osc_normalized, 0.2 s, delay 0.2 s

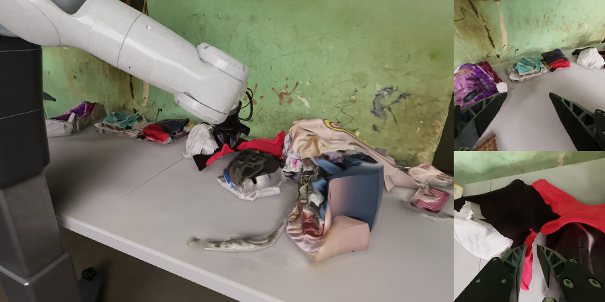R 510 -256 74, 40 15 -90, -1 -99 -17, 18. L 355 411 199, 76 -28 -58, -35 -94 -2, 80. Camera -315 -665 442, 82 41 -39, 45 -89 0

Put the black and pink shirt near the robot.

[-0.011, 0.001, 0.251, 0.008, 0.001, 0.002, 1.00, 0.000, 0.000, 0.000, 0.000, 0.000, 0.000, -1.00]
